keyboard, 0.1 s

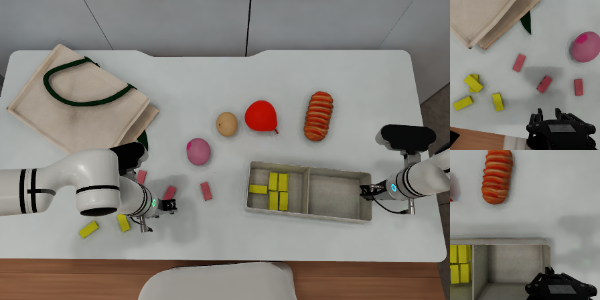R 336 777 122, 0 100 0, 99 0 -11, 2. L -155 768 86, 8 100 0, 97 -8 22, 32. Camera 841, -1 96 30, 100 1 0

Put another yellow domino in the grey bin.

R> x2 L> a13 f3 s2 q1
